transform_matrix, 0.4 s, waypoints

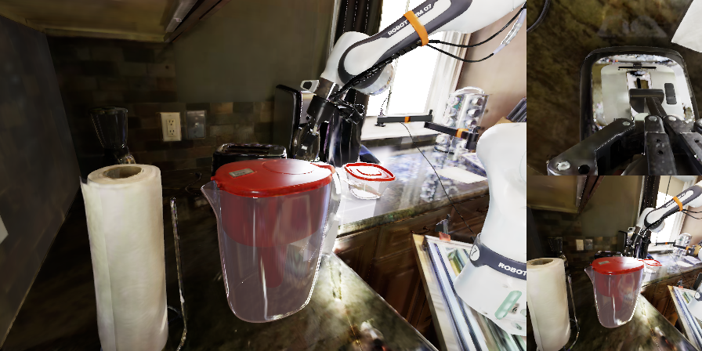R 494 -148 181, 33 10 -94, -30 95 -1, 0. Camera 328 607 399, 33 -87 -36, -93 -37 3
matrix: -0.895 -0.297 0.332 0.494 -0.281 0.955 0.098 -0.148 -0.346 -0.006 -0.938 0.181; gripper: 0.000

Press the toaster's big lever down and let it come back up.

matrix: -0.913 -0.291 0.287 0.513 -0.275 0.957 0.095 -0.139 -0.303 0.008 -0.953 0.171
